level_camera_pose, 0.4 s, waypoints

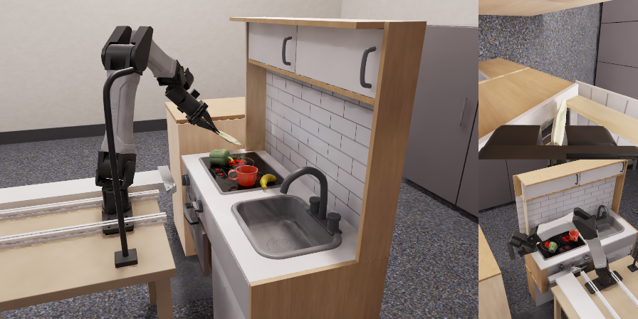R -75 359 1199, 69 71 13, 69 -71 14, 2. Camera 491, 0 36 93, 100 0 0
R481590550569571513569429514002

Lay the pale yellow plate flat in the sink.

R482586549572568514567427512000
